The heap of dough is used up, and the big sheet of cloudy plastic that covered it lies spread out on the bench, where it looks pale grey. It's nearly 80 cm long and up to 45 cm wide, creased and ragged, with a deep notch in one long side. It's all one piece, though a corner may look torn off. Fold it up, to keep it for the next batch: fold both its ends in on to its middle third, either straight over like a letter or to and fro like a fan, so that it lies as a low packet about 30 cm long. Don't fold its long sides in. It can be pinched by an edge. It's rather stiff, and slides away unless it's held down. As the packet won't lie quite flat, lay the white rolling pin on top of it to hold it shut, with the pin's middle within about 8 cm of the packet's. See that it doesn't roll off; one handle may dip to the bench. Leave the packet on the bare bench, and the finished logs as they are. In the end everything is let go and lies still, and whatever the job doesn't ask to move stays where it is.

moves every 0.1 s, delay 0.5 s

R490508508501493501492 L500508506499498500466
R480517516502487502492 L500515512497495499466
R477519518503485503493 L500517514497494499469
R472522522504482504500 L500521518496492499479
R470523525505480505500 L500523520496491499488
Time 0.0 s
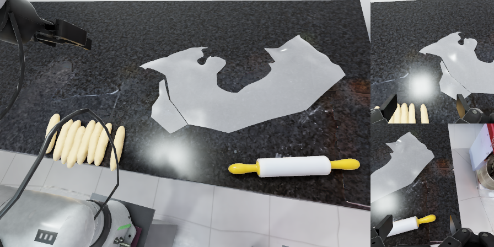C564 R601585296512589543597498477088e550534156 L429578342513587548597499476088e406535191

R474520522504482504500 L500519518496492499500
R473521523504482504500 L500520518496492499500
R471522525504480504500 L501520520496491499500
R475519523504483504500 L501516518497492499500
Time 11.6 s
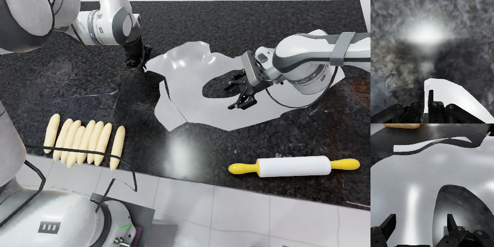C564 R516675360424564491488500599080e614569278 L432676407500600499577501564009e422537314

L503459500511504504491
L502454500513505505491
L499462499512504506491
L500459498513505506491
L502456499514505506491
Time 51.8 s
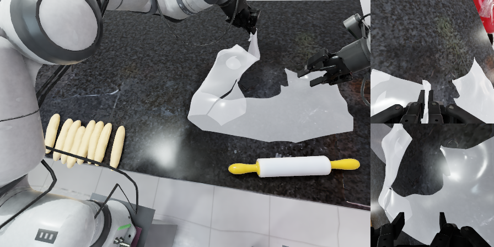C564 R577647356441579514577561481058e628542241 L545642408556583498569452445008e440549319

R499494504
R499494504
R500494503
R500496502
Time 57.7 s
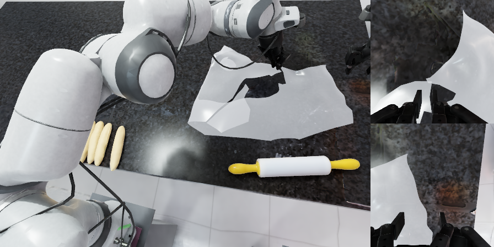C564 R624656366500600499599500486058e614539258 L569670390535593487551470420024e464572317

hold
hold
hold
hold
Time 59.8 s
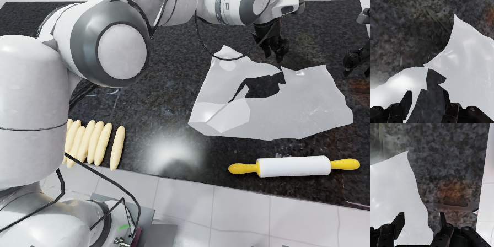C564 R623658365500600498599500487058e615540258 L561655386534593489555470422050e456554315

R505522519502497500500 L457494477495484500500
R505521518502498500500 L458493477496484500500
R505520517502498500500 L458493478496484500500
R505520517502498499500 L460493479496484500500
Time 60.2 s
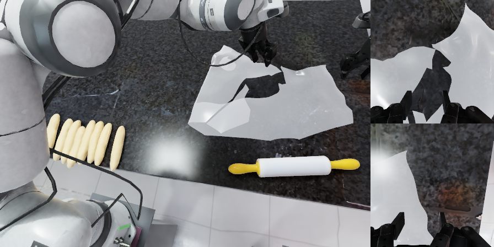C564 R623663366499600498599500488058e616543260 L549654382534593489564469430050e449543312

R505519516502498499500 L460492479496483500500
R505519515503498499500 L461492480497483500500
R505518515503498499500 L463491481497484500500
R505518514502498499500 L463491482497484500500
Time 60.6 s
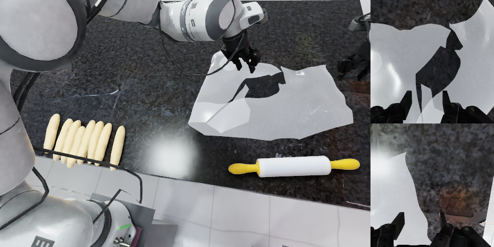C564 R623666367499600498599501488058e617546262 L535655376534594490574467442050e443534307

R505518513502498499500 L464490483497484499500
R504517513502498499500 L467490485498485499500
R504515513502498499500 L479490490499489499500
R504514513502498499500 L485490492499490499500
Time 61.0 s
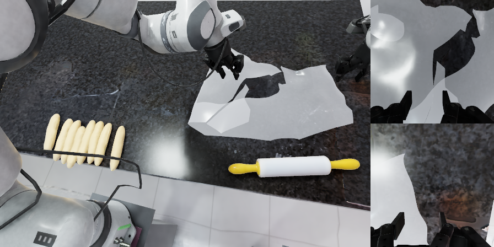C564 R623669368499600498599501489058e617548263 L520656370533594491583466456050e437527301

R505513513502498498500 L490489495499491498500
R505513513502498498500 L493490497499492498500
R504513512502498498500e503514507 L495490499500493498500
R504512512e503514507 L498490501500494498500
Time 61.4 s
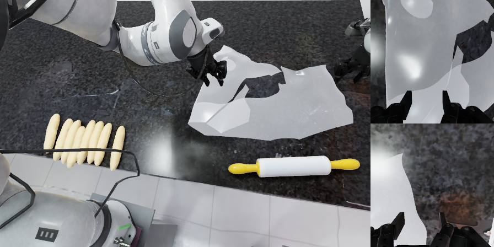C564 R623672368498600498599501489058e618549264 L507656364532594492589467470050e433521294

R503512512 L501490502501495497500
R502511513 L503490503501495497500
R501510513 L503490503501496497500
R501510513 L504490504501496497500
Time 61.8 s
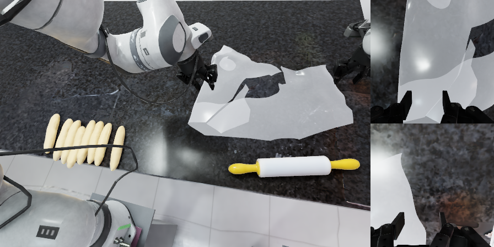C564 R623673368499600498599501489058e618550264 L500656361532595492592467478050e432518290

R501509512 L505489504501497497500
R501509512 L508489506501498497500
R501509512 L511489507501498497500
R501509512 L513490508501499497500
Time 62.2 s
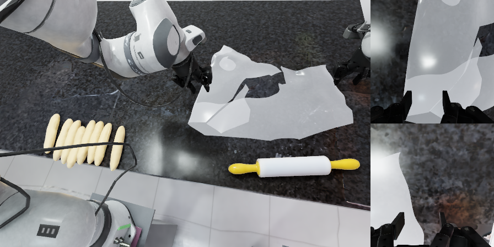C564 R624674368500600498600500491058e618551265 L495657359531595493593468483050e431517287

R500508511 L514490508501499497500
R500506508 L514490508501499497500
R500503505 L514490508501499497500
R501501502 L513491508501499497500
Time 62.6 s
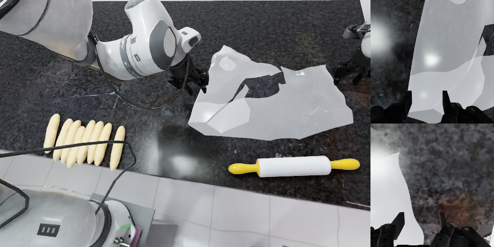C564 R624674368500600498600500491058e618551265 L493657358531595493594468486050e430516286

L511493508
L507496506
R501500498 L504499503
R501500498 L502501501
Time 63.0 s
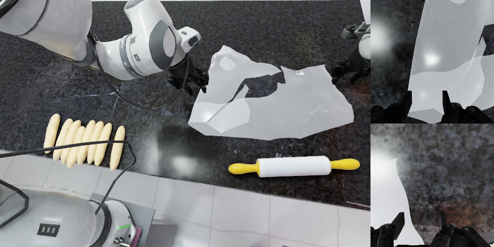C564 R624676371500600499600500491058e619554266 L493656358532595494594468486050e430516285

R501500498 L501503499
R501500498 L501503499
R501500498 L501503499
L501503499
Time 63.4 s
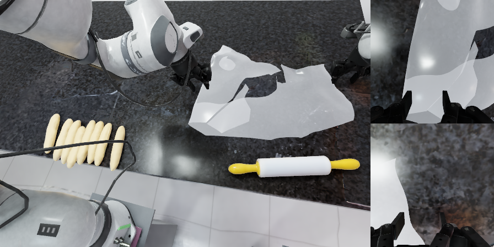C564 R624676372500600500600500491058e619554266 L496654360534594495593466487050e430515285

L501502500
hold
hold
hold
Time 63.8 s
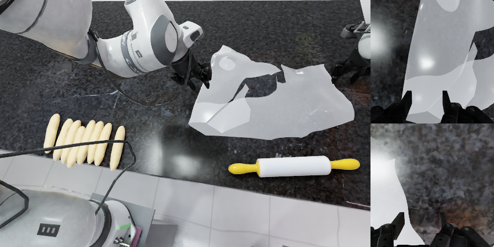C564 R624676372500600500600500491058e619554266 L496653360534594495593466487050e430515285

hold
hold
hold
hold
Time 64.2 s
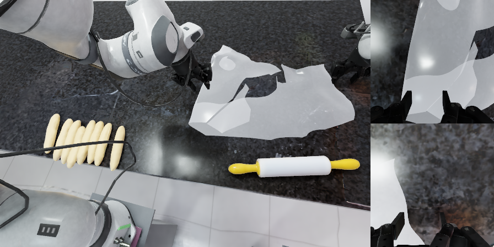C564 R624677372500600500600500491058e619554266 L496654360534594495593466487050e431516285

hold
R500499499500500500460 L501514496
R500499499500500500460 L503526492
R500499499500500500460 L503526493
R499500499500500500460 L502530494
R498501498500500501463 L501529495
R497502499500500501472 L500523496
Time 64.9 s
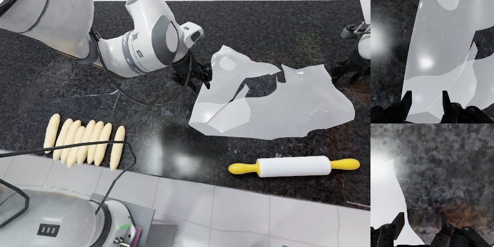C564 R625677372500600500600500491058e619554266 L496654360534594495593466487050e431516286

R497501500500500501481 L499521497
R498500501500500501491 L499518498
R499499501500501501492 L499513499
R499499502500501501492 L499512500
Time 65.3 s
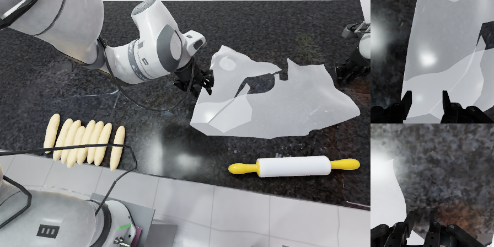C564 R625676372501600500600499491024e619554266 L497661357534594493593465487050e432518290

R499499502500501501492 L499511500
L499511501
L499511501
L500511501
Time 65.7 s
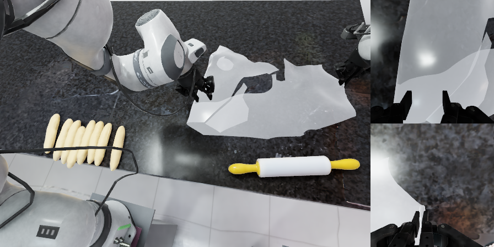C564 R625677371501600499600499491008e619554266 L498667356534594492593465487050e432521295

L500511502
L500509502
L501506503
L501503503
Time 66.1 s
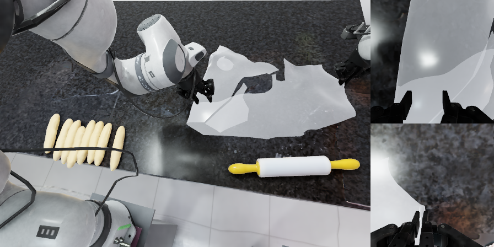C564 R625677371501600499600499491008e619554266 L498670356534594492593465487050e433522297

L501502503
L501502503
L501502503
L501502501
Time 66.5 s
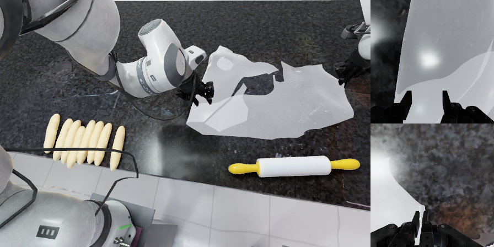C564 R624677371500600499600500490008e619554266 L497673356534594492593466487050e433524299

hold
hold
L499501498
L499501498
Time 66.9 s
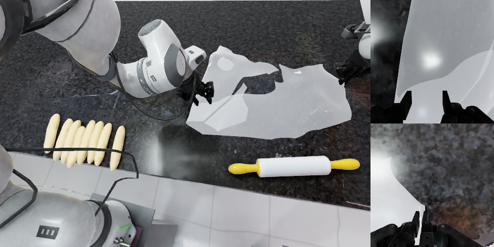C564 R625676371500600499599500490008e619554266 L497673356534594493593466487050e433524299

L499500498
L499499498
R502500499 L499498498
R502500499 L499498498
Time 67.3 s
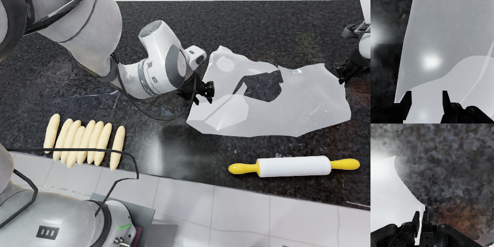C564 R625676372500600500599500490008e619554266 L498673357534594495593466487050e433524299

R502500499 L499498499
L499498499
L499498499
L499498499
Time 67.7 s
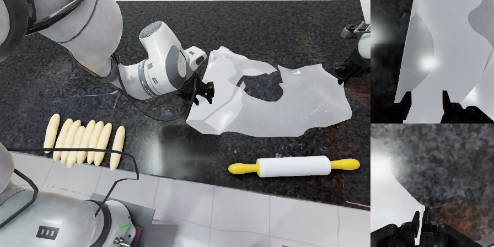C564 R624676372499600500599500490008e619554266 L498674357534594495593466487050e433525299

L499498499
L499498500
L499498500
L499498500
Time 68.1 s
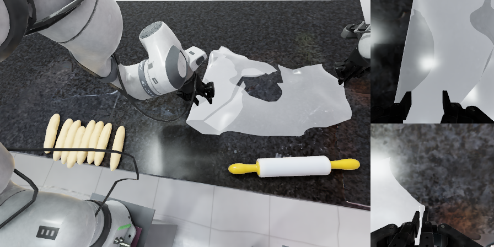C564 R624676372500600499599500490008e619554266 L498674356534594495593466487050e433525299

L499498500
L499498500
hold
hold
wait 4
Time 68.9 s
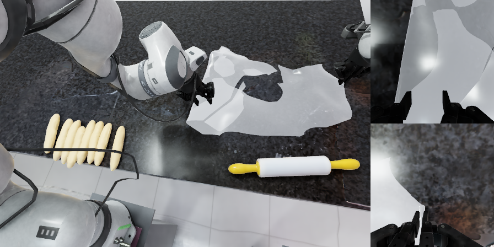C564 R624676372500600499599500490008e619554266 L498674356534594495593466486050e433524299

hold
hold
hold
hold
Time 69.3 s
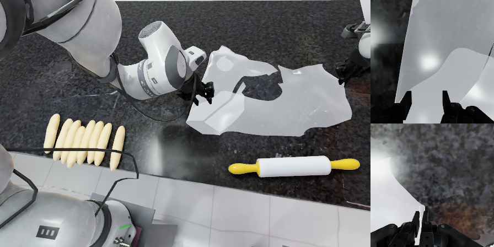C564 R624676372500600499600500490008e619554266 L497674356534594495593466487050e433524299

R497486501499500501492
R495471501497501502492
R493463501496501503492
R490453502495501503492
R488448501494501504492
R488452500494501503492
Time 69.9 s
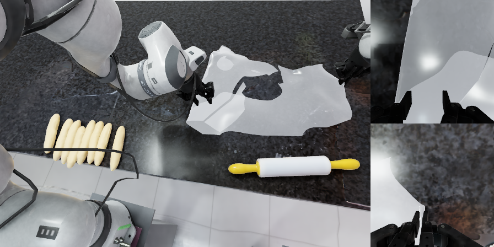C564 R625676372500600499600500490008e619554266 L497673356534594495593466487050e433524299

R485452502494502504492
R483453503494503505492
R482459504495503505492e492495504
R479458506495504505492
